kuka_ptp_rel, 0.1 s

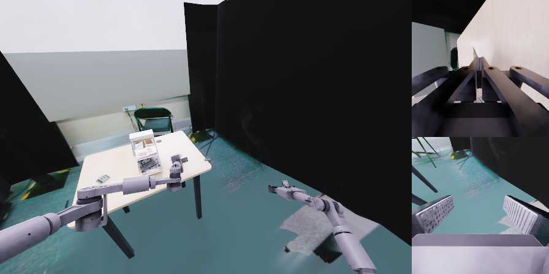R joints -98 96 112 -99 25 44 -13, 610 -433 -32, 75 0 -66, 1 -100 1, 81. L joints 32 94 -25 -58 3 71 -14, 739 176 90, 83 14 -55, -51 -24 -83, 0. Torso joints 51. Base. Camera 49 -3 705, 84 0 -54, 0 -100 -1

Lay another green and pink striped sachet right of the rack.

L: PTP_REL {A1 -0.51, A2 0.00, A3 3.33, A4 5.28, A5 -0.41, A6 -4.49, A7 -1.81}
